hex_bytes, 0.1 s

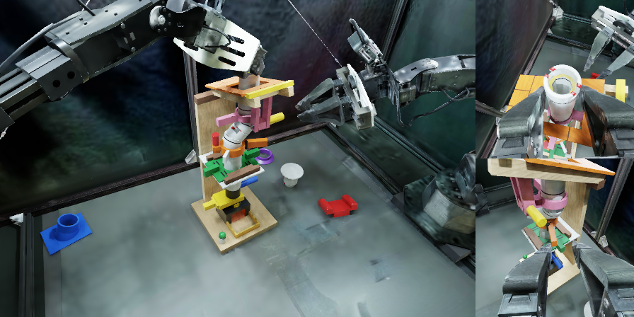R 125 345 512, -95 31 -1, -1 0 100, 22. L 22 250 510, 57 54 61, 74 -2 -67, 35. Camera 633, 1 67 74, 100 -1 0

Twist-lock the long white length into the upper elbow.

800800800800800800ABA7FE8087FE75D809870FFF
